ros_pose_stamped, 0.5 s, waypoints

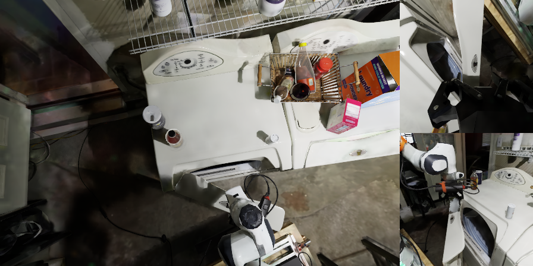R 364 -34 66, 0 0 -100, -69 73 0, 88. Camera 529 60 1134, 18 -9 -98, -42 -91 0
pose: {position: {x: 0.3641, y: -0.0336, z: 0.0659}, orientation: {x: 0.370, y: -0.929, z: 0.001, w: 0.001}}
gripper: {position: 0.0880}

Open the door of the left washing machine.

finished: true
